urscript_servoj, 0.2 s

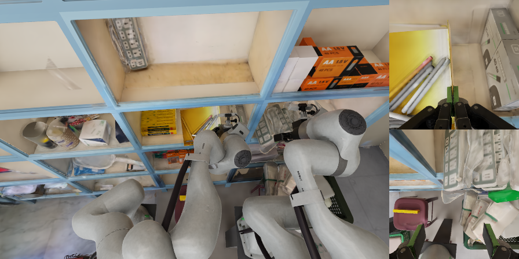R joints 2 -74 -17 -162 -13 111 -8, 282 -380 259, 38 4 -92, 10 -100 0, 87. L joints 38 -54 -93 -135 -9 157 -67, 419 -122 134, 79 14 -60, 16 -99 -2, 3. Camera -128 -15 984, 53 3 -85, 3 -100 -1
servoj([0.0399, -1.2952, -0.3020, -2.8337, -0.2353, 1.9302, -0.1430]) # right
rq_move(2) # right
servoj([0.6598, -0.9458, -1.6260, -2.3492, -0.1583, 2.7338, -1.1641]) # left
rq_move(246) # left

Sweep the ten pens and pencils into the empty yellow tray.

servoj([0.0456, -1.2876, -0.3027, -2.8293, -0.2376, 1.9293, -0.1354]) # right
rq_move(0) # right
servoj([0.8132, -0.8995, -1.7059, -2.2927, -0.1552, 2.7792, -1.1227]) # left
rq_move(254) # left
